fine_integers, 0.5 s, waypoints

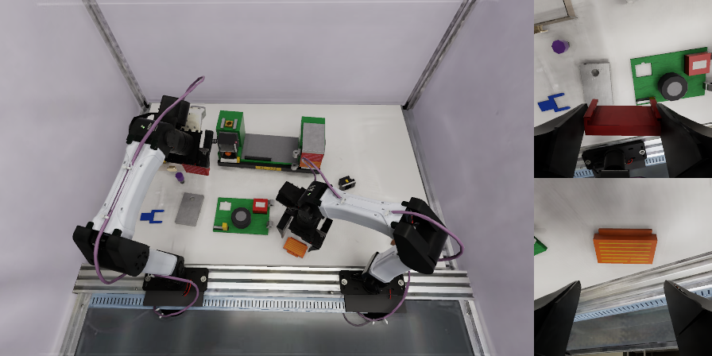R 113 -75 67, 1 2 -100, -46 -89 -3, 89. L 289 231 247, 47 -14 -87, -19 -98 5, 72. Camera -173 12 956, 50 1 -87, 2 -100 -1
11326,-7493,6749,-30287,7334,-103,8877,28881,23093,24687,29340,-2559,7608,7196

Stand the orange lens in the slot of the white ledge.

11265,-7461,5693,-30379,7359,33,8908,28876,23094,24675,29345,-2559,7592,3109
